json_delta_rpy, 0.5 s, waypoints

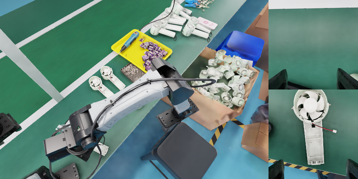R 52 107 118, 20 17 -96, 55 -83 -3, 76. L 195 339 175, 19 10 -98, 35 -94 -3, 61. Camera -125 6 698, 44 -24 -87, -48 -88 -1

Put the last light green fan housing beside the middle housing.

{"right": {"position": {"x": 1.6, "y": -0.2, "z": -24.4}, "rotation": {"roll": -2.3, "pitch": -0.5, "yaw": 4.1}, "grip": 0.78}, "left": {"position": {"x": -4.9, "y": 8.3, "z": 0.2}, "rotation": {"roll": -1.7, "pitch": 0.8, "yaw": -6.1}, "grip": 0.63}}
